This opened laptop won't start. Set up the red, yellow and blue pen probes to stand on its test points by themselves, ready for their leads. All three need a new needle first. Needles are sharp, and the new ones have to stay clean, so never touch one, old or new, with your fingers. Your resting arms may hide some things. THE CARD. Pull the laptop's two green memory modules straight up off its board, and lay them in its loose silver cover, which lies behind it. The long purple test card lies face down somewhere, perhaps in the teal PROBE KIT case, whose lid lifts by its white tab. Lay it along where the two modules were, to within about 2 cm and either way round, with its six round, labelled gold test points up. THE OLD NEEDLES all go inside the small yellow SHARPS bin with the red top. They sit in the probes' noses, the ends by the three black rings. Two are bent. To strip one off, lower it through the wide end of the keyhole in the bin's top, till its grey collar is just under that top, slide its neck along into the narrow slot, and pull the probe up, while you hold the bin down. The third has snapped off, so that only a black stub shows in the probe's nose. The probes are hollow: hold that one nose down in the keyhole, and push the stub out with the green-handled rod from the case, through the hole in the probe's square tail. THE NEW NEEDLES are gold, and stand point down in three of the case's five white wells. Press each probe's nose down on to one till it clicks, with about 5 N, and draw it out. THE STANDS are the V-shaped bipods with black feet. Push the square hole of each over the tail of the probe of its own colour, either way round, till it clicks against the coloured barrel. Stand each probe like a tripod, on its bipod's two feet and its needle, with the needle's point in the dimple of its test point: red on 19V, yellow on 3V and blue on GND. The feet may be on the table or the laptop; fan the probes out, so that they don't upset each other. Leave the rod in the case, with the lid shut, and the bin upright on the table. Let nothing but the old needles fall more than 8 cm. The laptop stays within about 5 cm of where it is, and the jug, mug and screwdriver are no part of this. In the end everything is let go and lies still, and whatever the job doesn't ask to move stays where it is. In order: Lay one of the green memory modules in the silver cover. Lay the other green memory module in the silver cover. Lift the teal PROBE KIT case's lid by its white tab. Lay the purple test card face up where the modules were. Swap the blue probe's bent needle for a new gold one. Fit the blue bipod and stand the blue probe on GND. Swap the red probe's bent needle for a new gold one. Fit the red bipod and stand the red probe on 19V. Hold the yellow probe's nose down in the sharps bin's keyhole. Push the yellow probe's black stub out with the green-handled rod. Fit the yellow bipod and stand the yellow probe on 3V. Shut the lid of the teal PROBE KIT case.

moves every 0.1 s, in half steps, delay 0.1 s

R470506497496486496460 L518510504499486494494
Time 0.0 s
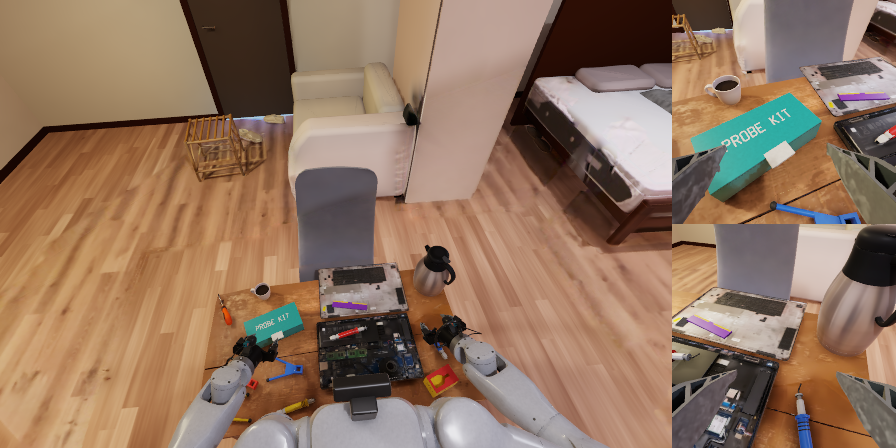C548 R578770375472557577594499535082e627704260 L432772361518559579598497480082e401707239

R440510495493472491460 L534520507499470486494
R454506498495480494460 L538514503499484488500
R452506500495480494460 L542516504497484488500
R436512496493472491472 L543522508495472484500e483524553
R450508498497478494488 L544516504497486488500e489520537
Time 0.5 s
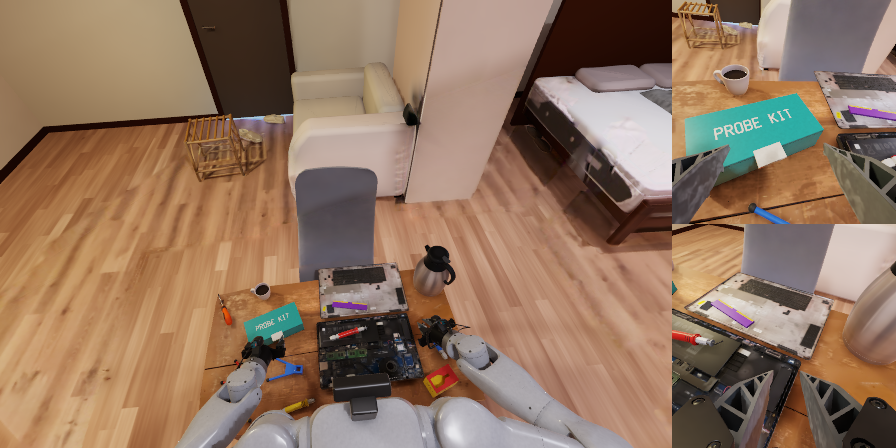C548 R566772374463563568586496551017e630702269 L438776362506559580599488502077e399710245

R452510498495478494500 L546516506495486488500
R440516497493474491500 L556528507491476483500
R452510500497480494500 L550516506495486488500
R458512496495480494500 L553514511495490488500
R452518496493478491500 L560524507489484483500
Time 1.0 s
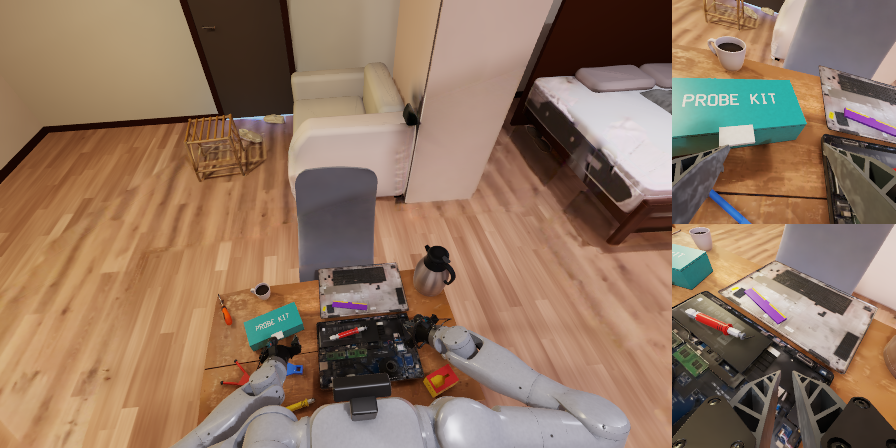C548 R554775373455569557574494567010e631699284 L449782363500564577596477519077e398720257

R448516498495476492500 L563522509492484481500
R452518496495478494500 L566522508489488483500
R454522496495478494500 L570528506485492483500
R450524496495478492500 L574526506485492483500
R464518495497484494500 L550516506491494489500
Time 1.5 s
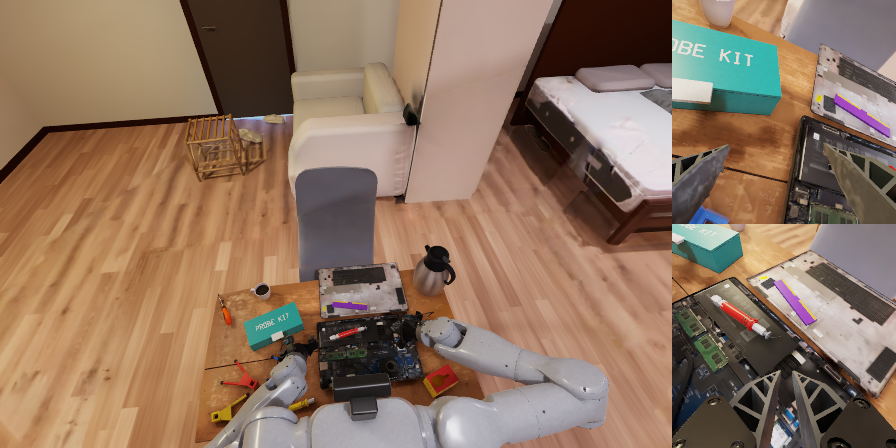C548 R543780373450574544560494579010e629695300 L464790363501572569589468533077e411742260

R464518495496484496500 L554516503487500491500
R460524497495482494500 L560524497481504490500
R452526494493478493500 L574522500481504488500
R464518495494484495500 L548514502489502493500
R458526496497482494500 L551512496486510499500
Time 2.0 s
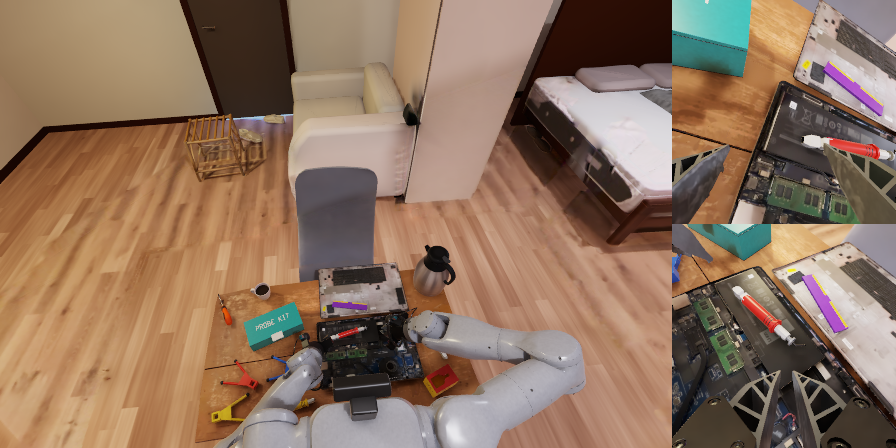C548 R533785372448579533547495588010e623693316 L478795363507581558586466538077e422753268

R444536493495474492500 L557520487478518504500
R449532492493476493500 L555512495482514500500
R450532494493478493500 L539508495485514507500
R444540495493476491500 L531510487485520513500
R448534494495478494500 L527506490489518509500
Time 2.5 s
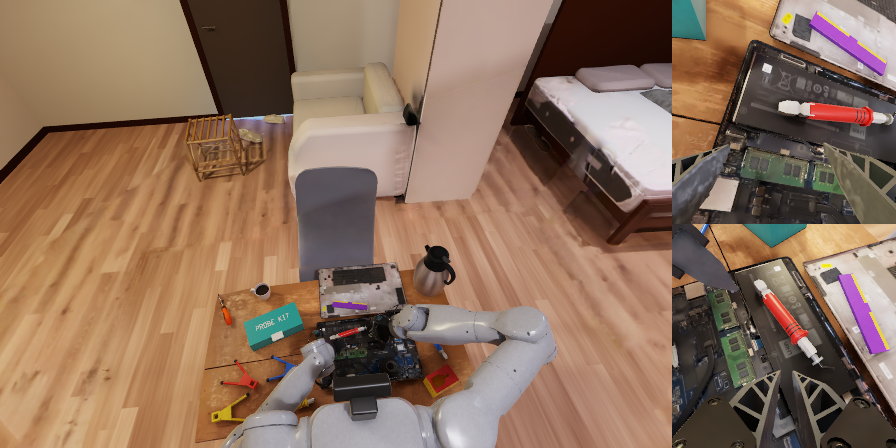C548 R522793371448583519530497595010e612692330 L489799360509590542592476531077e430758277

R458534492497482494500 L515504493493514509500
R468534495496484496500 L509504493493512511500
R470530495496486498500 L509502493493512511500e451460578
R476526498498490496500 L496500500497510512500e447452578
R480520496498492498500 L492500503499508512500
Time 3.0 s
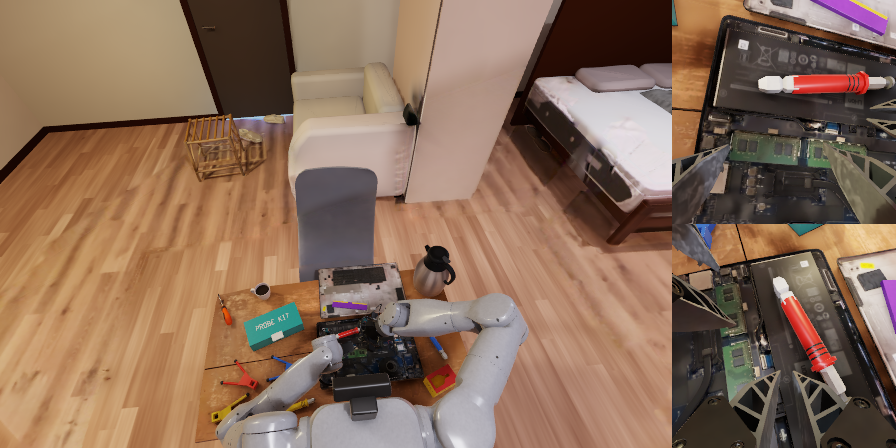C548 R513801370450586509516499599010e601695340 L493800357506594534597486521077e428755289

R484516495498494498500 L498502500499506508500
R492508497 L496506500499508508500
R496502498 L496510496497508510500
L496512496497508510500e486470541
L494510499499508510500
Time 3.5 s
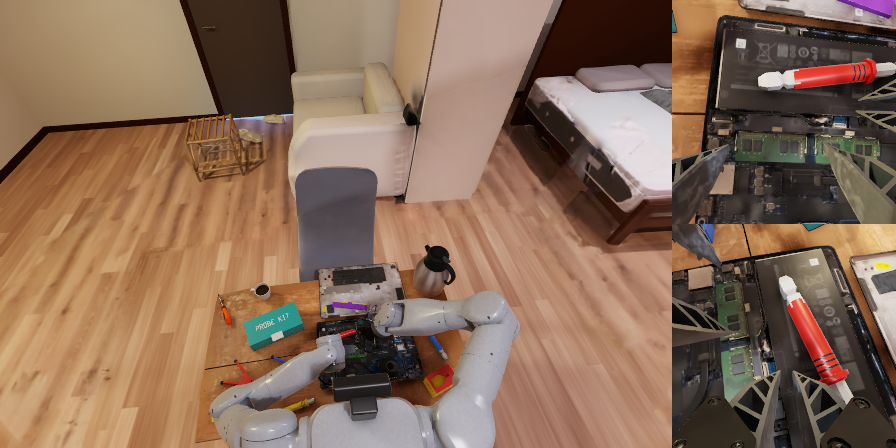C548 R511803369450587507513500599009e597696343 L493802356501595532599494515077e423748299

L496510498497508510500
L498510496497506508500e497476534
L500504502500504504500
hold
hold
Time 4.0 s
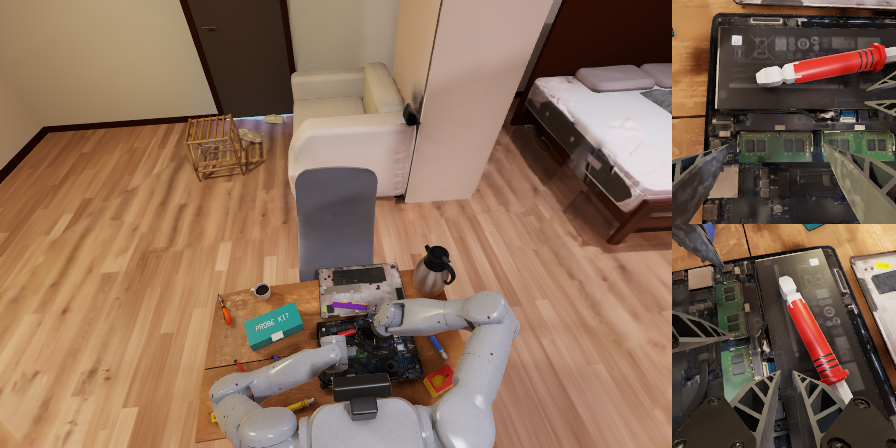C548 R511803369451587507513500599009e597696343 L492803356497595531600500510077e422743306

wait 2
R500508500 L498508500
R500514500 L498512498
R500516500 L496514498
R500510500 L498508498e494480522
R500508498 L498508500e494476526
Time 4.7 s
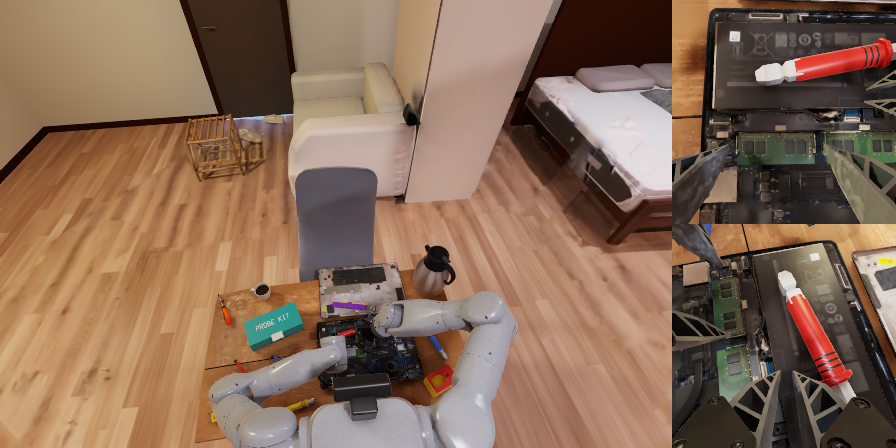C548 R511805370451587506513500599009e597698343 L492806355498595531600499510077e421743306

R500510498 L495506506
R500512498 L498512502
R500512500 L500512500
R502510500 L500510498e500484518
R504510496 L502504498500498502460e500484520
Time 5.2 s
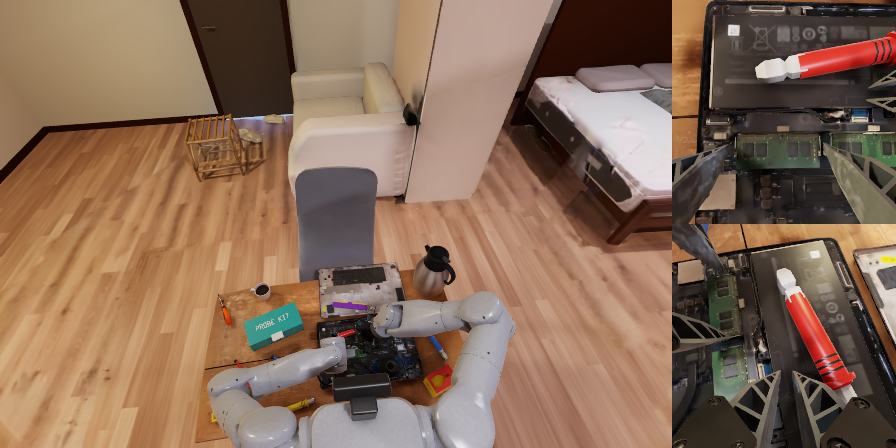C548 R510807370450586507513500599009e596699343 L492808356497595531600500510077e420740308

R506510495 L498500502500500502460
R506510495 L500500502500500500460
R506510495 L500500502500500500460
R506510495 L500500500500500500460
R506510495
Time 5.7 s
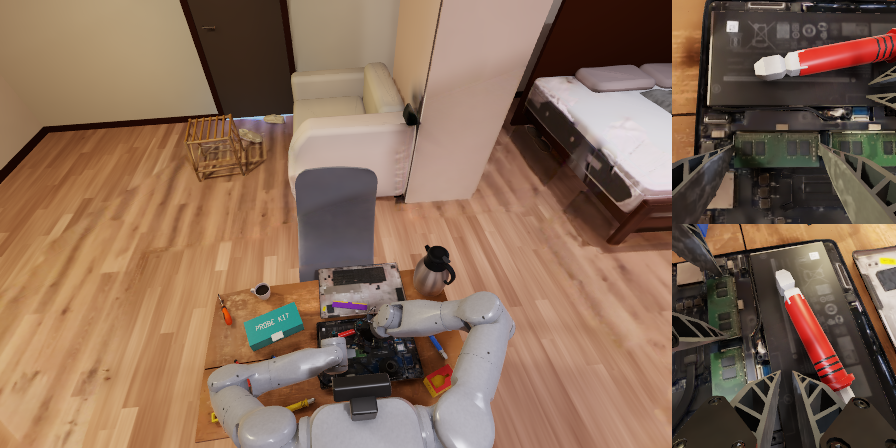C548 R510807370450586507513500599009e596699343 L492808355497595531600500510069e420738311

R506510495
R506510495
R506510495
R506510495
R506510495
R506510495
R509510493
R509510493
R509510493
R508510495
R508510495
R509510493
R509510493 L500496500
R509510493 L500490500
R508510495 L500486500
R508510495 L500482500e494476520
R508510495 L502466502e492468527
R508510495 L500454502
R508510495 L500456502
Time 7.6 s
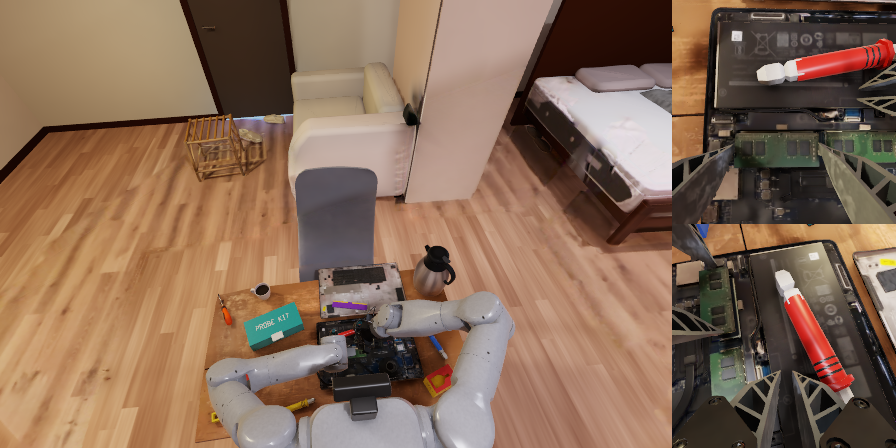C548 R509807370449586507513500599009e596699343 L492804355496595530599501510069e419734314

R508510495 L502464502
R530490497 L502480500e496468524
R552468498 L502490500e496462526
R540468507 L498496502
R539484513 L497492530
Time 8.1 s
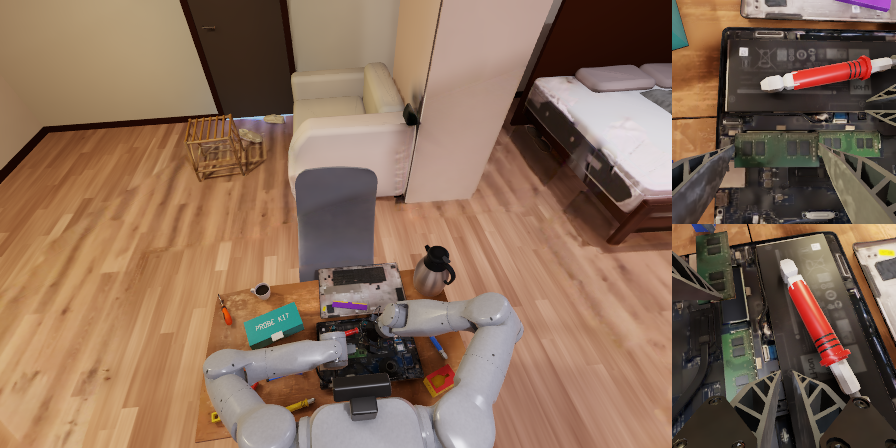C548 R515804369451587506513501599009e600696341 L492798356497595531599500510069e418728318

R554498505 L499488556
R566498508 L497482576502502500490e511462535
R543496508 L500488550e507460531
R529504509 L495488554
R528512506 L499492562
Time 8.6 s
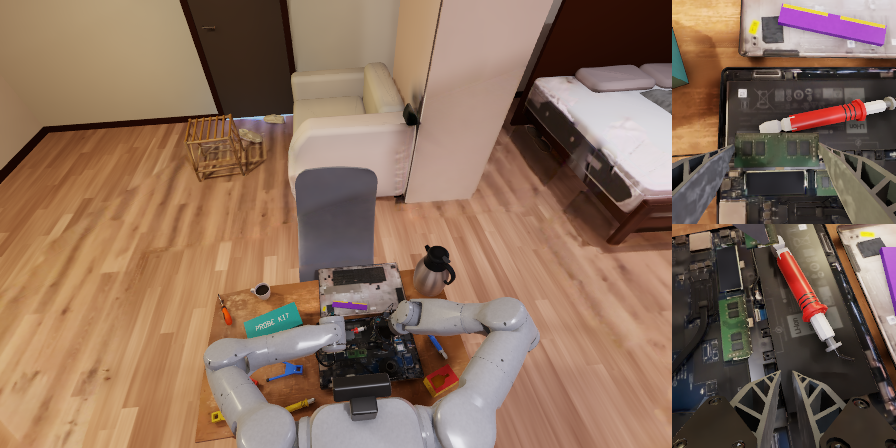C548 R526803371451587506513500599009e606694336 L491796368497595531600500508069e420722323

R532516505 L498490574500502500490
R522512500 L500492550
R510512499 L500496552
R504516498 L501500562e522480524
R502520498 L498500574502502500490e526478526
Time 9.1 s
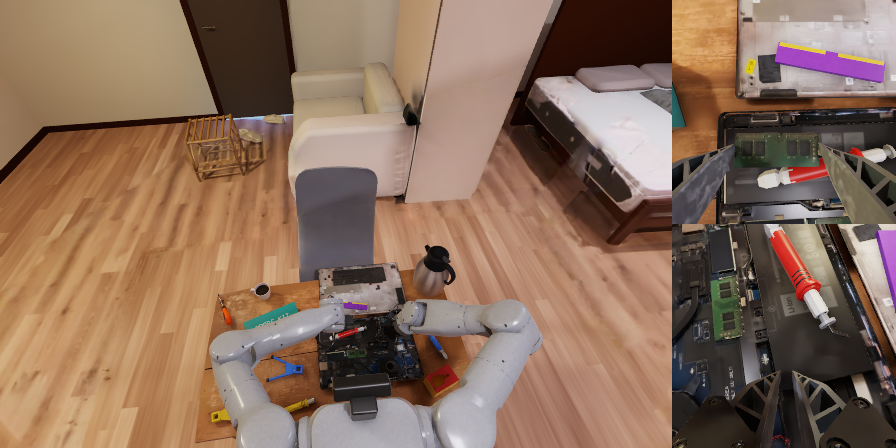C548 R531806372451587507513500599009e607695335 L491795383498595530600500507069e424720328

R500514498 L498498550
R502510496 L498506548
R505510494 L501512560
R507508493 L496514572500502500490
R507508493 L500508548
